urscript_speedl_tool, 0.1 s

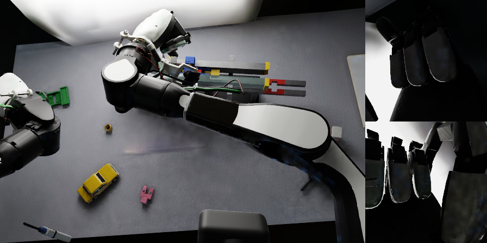R -91 654 345, -23 97 2, -5 1 -100, 16, tips 48 94 68, 50 53 72, 23 76 8, 36 74 -7, 49 74 -22. L -442 686 264, 10 86 51, -80 -23 55, 30, tips 27 -107 64, 26 -52 67, 13 -81 2, 28 -79 -10, 44 -78 -23. Camera 852, -10 95 29, 99 11 0

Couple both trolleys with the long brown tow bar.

speedl(in_tool([0.000, 0.000, 0.000, 0.00, 0.00, 0.00]), a=5) # right
rq_move(181) # right
set_thumb([0.000, 0.000, 0.000]) # right
set_index([0.000, 0.000, 0.000]) # right
set_middle([0.000, 0.000, 0.000]) # right
set_ring([0.000, 0.000, 0.000]) # right
set_little([0.000, 0.000, 0.000]) # right
speedl(in_tool([0.000, 0.000, 0.000, 0.00, 0.00, 0.00]), a=5) # left
rq_move(162) # left
set_thumb([0.000, 0.000, 0.000]) # left
set_index([0.000, 0.000, 0.000]) # left
set_middle([0.000, 0.000, 0.000]) # left
set_ring([0.000, 0.000, 0.000]) # left
set_little([0.000, 0.000, 0.000]) # left
